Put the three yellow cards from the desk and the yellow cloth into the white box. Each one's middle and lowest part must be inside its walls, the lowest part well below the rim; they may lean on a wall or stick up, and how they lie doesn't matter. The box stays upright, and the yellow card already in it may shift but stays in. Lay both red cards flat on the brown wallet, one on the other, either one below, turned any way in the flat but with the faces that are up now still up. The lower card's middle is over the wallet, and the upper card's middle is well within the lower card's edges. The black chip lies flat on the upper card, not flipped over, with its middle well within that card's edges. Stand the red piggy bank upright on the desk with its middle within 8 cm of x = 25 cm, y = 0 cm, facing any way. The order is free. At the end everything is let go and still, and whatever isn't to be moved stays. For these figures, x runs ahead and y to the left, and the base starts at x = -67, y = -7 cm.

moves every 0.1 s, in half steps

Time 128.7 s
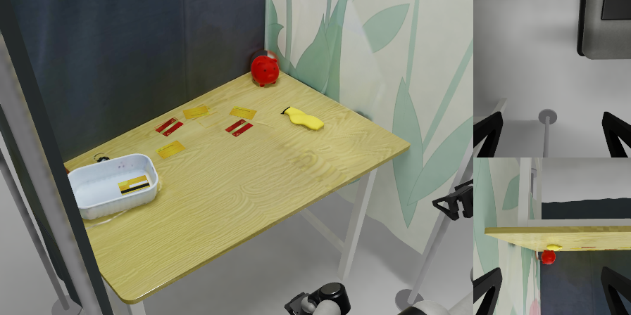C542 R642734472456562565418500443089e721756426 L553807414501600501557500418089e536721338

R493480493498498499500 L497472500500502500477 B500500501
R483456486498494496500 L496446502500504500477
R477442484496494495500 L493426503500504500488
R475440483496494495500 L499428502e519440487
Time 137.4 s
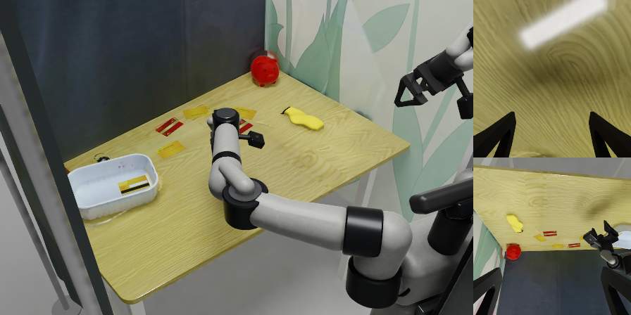C542 R597649467467587537424499435089e680640426 L495734498500600501512501401066e508670407

B516511486
B516511485
B516511485
B516511485
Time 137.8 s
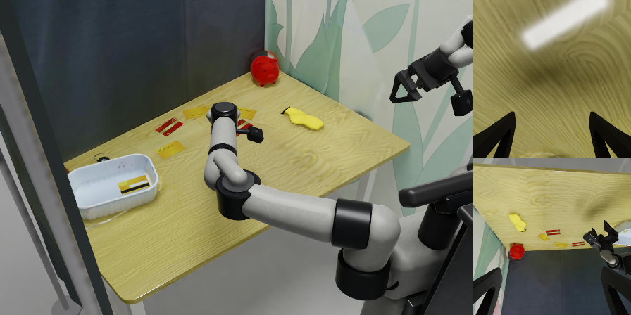C542 R596649469468587538423499437089e678640427 L495734503500600501510501400066e505670412

B516511485
B516511485
B516511485
B516511485
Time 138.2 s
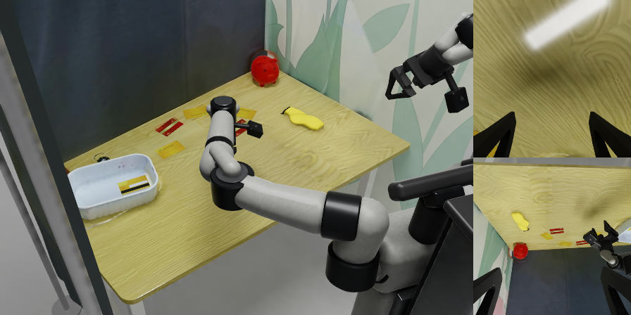C542 R594649473470587539420499440089e675640428 L494734510500600501506501400066e502670419

B516511485
B517511485
B517511485
B517511486
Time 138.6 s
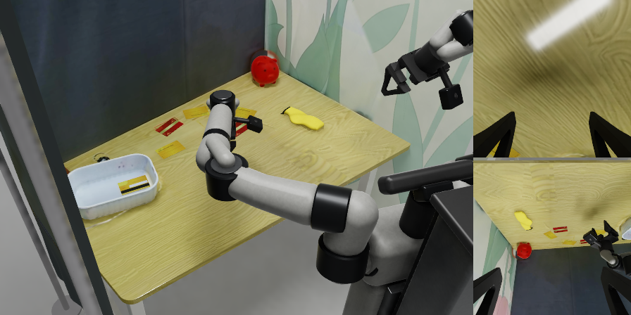C542 R593649476471587540419499442089e672640428 L495734516500600501503501400066e499670425

B516511485
B516511485
B516511485
B516511485
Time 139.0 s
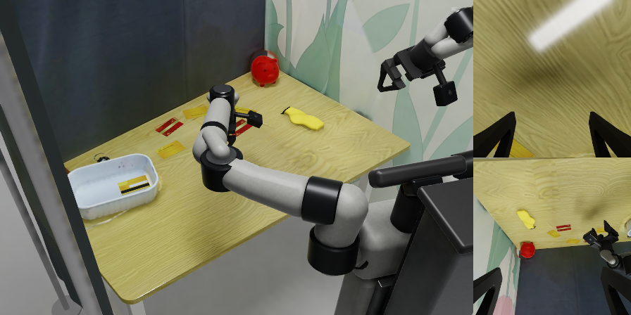C542 R592649479472587541417499445089e669640429 L495734523500600501500501400066e496670432

B516511485
B516511485
B516511485
B516511485
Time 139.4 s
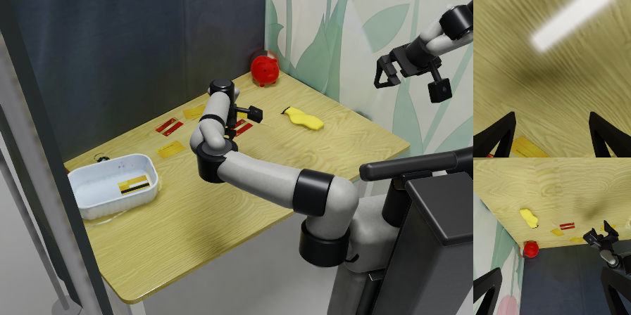C542 R591649482473587542415499447089e667640430 L495734529500600501497501400066e494670437

B516511485
B516511485
B516511485
B516511485
